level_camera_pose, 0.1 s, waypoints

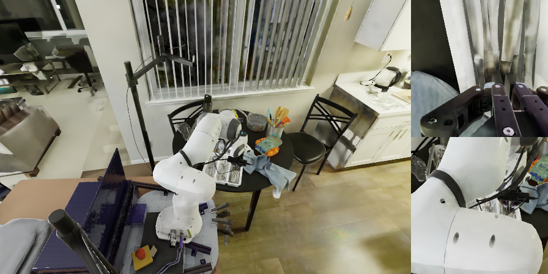R 237 1187 1030, -1 100 1, -94 -1 35, 9. Camera 1211, 0 65 76, 100 0 0
R559797507499600501406499535009

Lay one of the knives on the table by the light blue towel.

R559793506496599490406500535000
